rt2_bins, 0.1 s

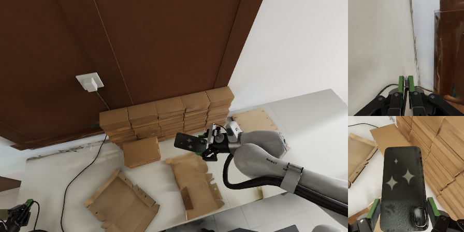R 531 22 335, 39 65 -66, 88 -47 6, 75. L 523 906 122, 86 -16 -49, 48 -10 87, 6. Camera 290 204 1060, 50 -13 -86, -25 -97 0

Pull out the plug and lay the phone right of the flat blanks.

0 129 117 126 128 129 123 150 129 132 121 128 130 134 255
